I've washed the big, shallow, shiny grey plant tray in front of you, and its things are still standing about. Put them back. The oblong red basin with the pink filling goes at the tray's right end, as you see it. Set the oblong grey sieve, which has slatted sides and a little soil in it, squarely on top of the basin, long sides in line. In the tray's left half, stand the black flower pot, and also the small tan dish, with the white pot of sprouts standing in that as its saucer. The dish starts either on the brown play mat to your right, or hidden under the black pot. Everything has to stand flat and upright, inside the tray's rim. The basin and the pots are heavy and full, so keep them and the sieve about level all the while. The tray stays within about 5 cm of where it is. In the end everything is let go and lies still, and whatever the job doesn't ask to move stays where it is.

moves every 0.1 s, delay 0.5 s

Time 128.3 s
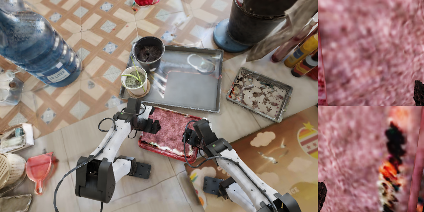C570 R521713284471591530588538471091 L472715299541591506588462472091

R461474531512496507500 L523492503506503498500
R461470532512496507500 L524487504507503497500
R460466533512497508500 L526482507508503495500
R461461532512497511500 L527475507507503491500
R461457531513496514500 L526471507505504490500
R459453531514495516500 L524468508504504489500
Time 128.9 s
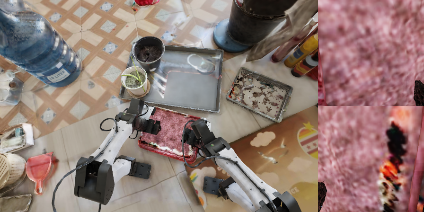C570 R520713284476593529590532471091 L472715299533594507591471470092

R458451530514495518500 L524467507504505489500
R458450529514495518500 L524466506505505488500
R459449528515495518500 L525466505504505488500
R460449527515495518500 L525466504504505487500
R460449526515495518500 L526467504504505487500
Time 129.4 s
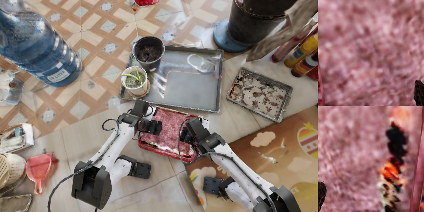C570 R520710285484595527592524470092 L473712299527596510593477470092

R461452525515495518500 L527470503504506486500
R461454526514495518500 L527472503504506486500
R461459526515495518500 L527477504504506486500
R461462526515495518500 L527480504504506486500
R461465526515495518500 L527483504504506486500
